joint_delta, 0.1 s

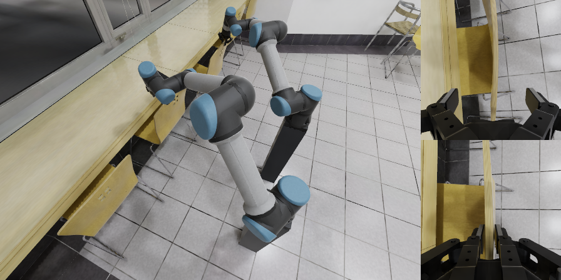R joints -227 -30 46 -125 -90 44, 725 -884 90, 22 -25 -94, -97 -1 -23, 15. L joints -206 -47 70 -131 -103 69, 774 7 151, 19 -34 -92, -97 9 -23, 85. Camera 171 672 887, 24 -55 -80, -92 -40 0

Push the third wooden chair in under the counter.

R506515474505500502501 L500500500500500500499
